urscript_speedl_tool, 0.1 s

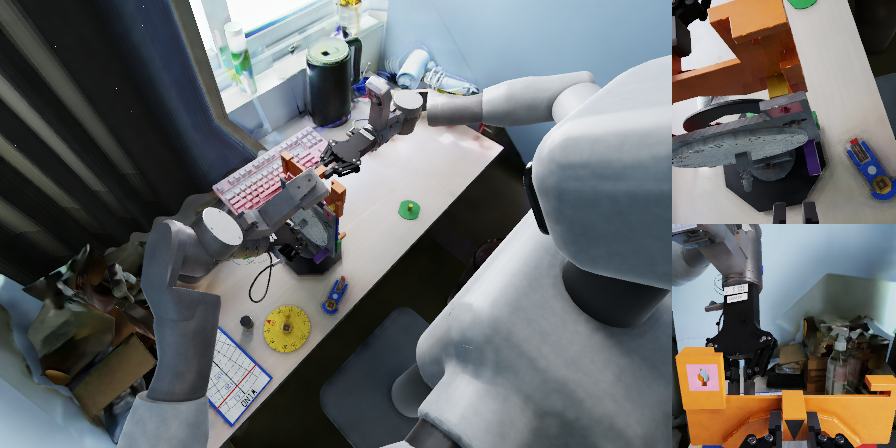R -22 540 455, -70 -2 -71, -71 0 70, 16. L -71 586 326, 39 80 46, 58 18 -80, 11. Camera 798, 0 85 52, 100 0 0

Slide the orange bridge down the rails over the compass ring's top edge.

speedl(in_tool([-0.017, 0.002, 0.001, 0.00, 0.00, 0.00]), a=5) # right
rq_move(255) # right
speedl(in_tool([0.000, 0.000, 0.000, 0.00, 0.00, 0.00]), a=5) # left
rq_move(214) # left
